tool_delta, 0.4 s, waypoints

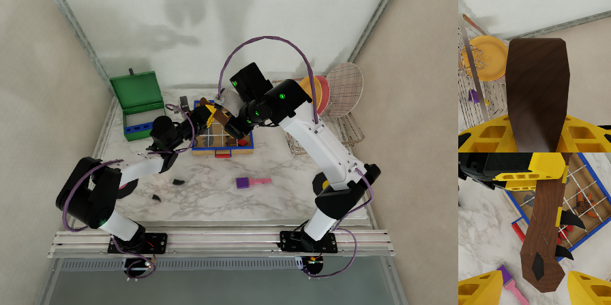R 31 532 420, -34 84 42, 53 -20 83, 48. L -45 571 497, 77 -14 62, 3 -97 -25, 21. Camera 854, 2 86 51, 100 -2 0

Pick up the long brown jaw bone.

R467480488524515440489 L448475460495465507479
